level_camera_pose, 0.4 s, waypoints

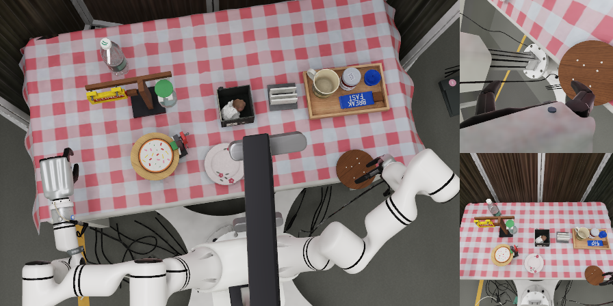R 399 1692 229, -70 68 -22, 49 69 53, 98, tips 4 45 130, 4 158 137, -8 89 82, -26 88 79, -46 93 78. L -441 1598 254, 17 81 55, -21 -52 83, 25, tips -3 71 131, -1 120 138, 9 85 83, 27 86 78, 45 93 75. Camera 1814, 0 99 17, 100 0 0
R600923307430568478549569553098t500500500i500500500m500500500r500500500l500500500 L390900314517581555479448583025t500500500i500500500m500500500r500500500l500500500

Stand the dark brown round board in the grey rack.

R602922302413548514550584523102i500499500 L390900314517581555479448583030i500499500
